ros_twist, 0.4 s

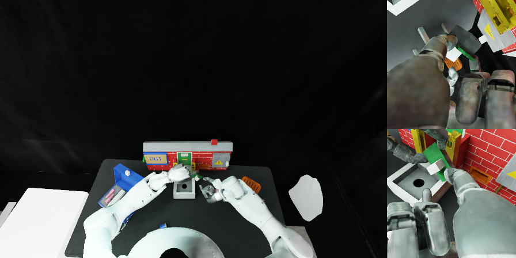R 483 -105 175, 68 72 -16, 58 -39 71, 33, tips -53 -70 199, -51 -114 199, -26 -72 102, -8 -80 92, 10 -88 83. L 533 -50 174, 46 -59 -66, 35 -57 75, 32, tips -46 77 193, -45 119 194, -23 77 100, -6 82 91, 13 89 80. Camera -47 -36 1183, 68 -1 -73, 2 -100 3

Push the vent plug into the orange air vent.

right_twist: {linear: {x: 0.021, y: 0.022, z: -0.010}, angular: {x: 0.05, y: 0.01, z: -0.02}}
right_gripper: {position: 0.032}
right_thumb: {thumb_x: 0.000, thumb_y: 0.000, thumb_z: 0.000}
right_index: {index_x: 0.000, index_y: 0.000, index_z: 0.000}
right_middle: {middle_x: 0.000, middle_y: 0.000, middle_z: 0.000}
right_ring: {ring_x: 0.000, ring_y: 0.000, ring_z: 0.000}
right_little: {little_x: 0.000, little_y: 0.000, little_z: 0.000}
left_twist: {linear: {x: -0.001, y: 0.007, z: -0.005}, angular: {x: 0.00, y: 0.01, z: 0.03}}
left_gripper: {position: 0.020}
left_thumb: {thumb_x: 0.000, thumb_y: 0.000, thumb_z: 0.000}
left_index: {index_x: 0.000, index_y: 0.000, index_z: 0.000}
left_middle: {middle_x: 0.000, middle_y: 0.000, middle_z: 0.000}
left_ring: {ring_x: 0.000, ring_y: 0.000, ring_z: 0.000}
left_little: {little_x: 0.000, little_y: 0.000, little_z: 0.000}
